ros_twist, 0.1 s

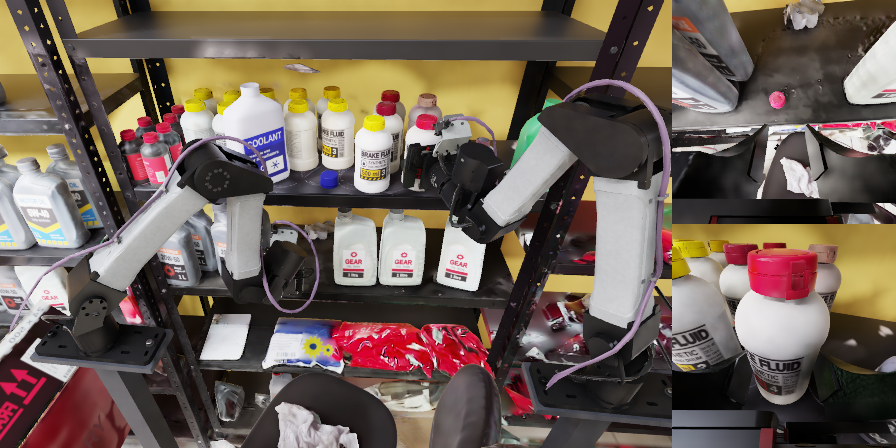R 418 -136 55, 93 35 14, 36 -93 1, 74. L 329 167 -239, 90 3 -43, 1 -100 -5, 50. Camera -381 -48 460, 80 10 -59, 12 -99 -1

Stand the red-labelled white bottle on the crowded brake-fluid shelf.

right_twist: {linear: {x: 0.000, y: -0.004, z: -0.004}, angular: {x: 0.00, y: 0.00, z: 0.00}}
right_gripper: {position: 0.033}
left_twist: {linear: {x: 0.019, y: 0.013, z: -0.017}, angular: {x: -0.03, y: -0.03, z: 0.09}}
left_gripper: {position: 0.050}
